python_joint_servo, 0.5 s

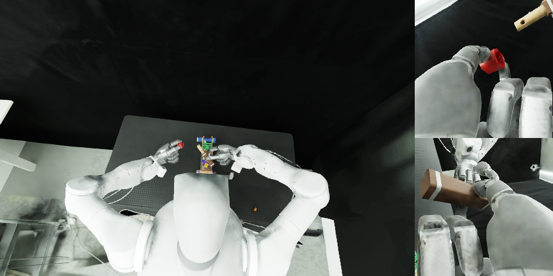R joints 109 -39 -43 92 -2 17 4, 402 3 268, -46 88 -7, -57 -23 79, 21, tips -41 -82 195, -38 -110 194, -21 -77 97, -3 -80 91, 17 -87 79. L joints 69 -58 -14 92 3 18 39, 435 141 303, 8 -84 54, 74 -31 -59, 21, tips -43 86 193, -41 115 194, -20 80 100, 0 82 92, 19 85 84. Camera 52 -12 1242, 43 2 -90, 10 -99 2
right.servo_j([1.902, -0.684, -0.742, 1.614, -0.029, 0.292, 0.077])
right.gripper.move(0.021)
right.move_thumb(-0.041, -0.082, 0.195)
right.move_index(-0.038, -0.110, 0.194)
right.move_middle(-0.021, -0.077, 0.097)
right.move_ring(-0.003, -0.080, 0.091)
right.move_little(0.017, -0.087, 0.079)
left.servo_j([1.206, -1.005, -0.244, 1.603, 0.051, 0.307, 0.684])
left.gripper.move(0.021)
left.move_thumb(-0.043, 0.086, 0.193)
left.move_index(-0.041, 0.115, 0.194)
left.move_middle(-0.020, 0.080, 0.100)
left.move_ring(0.000, 0.082, 0.092)
left.move_little(0.019, 0.085, 0.084)

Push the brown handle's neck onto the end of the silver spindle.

right.servo_j([1.902, -0.684, -0.742, 1.614, -0.028, 0.292, 0.078])
right.gripper.move(0.000)
left.servo_j([0.831, -0.618, 0.351, 1.307, -0.253, 0.509, 0.678])
left.gripper.move(0.000)
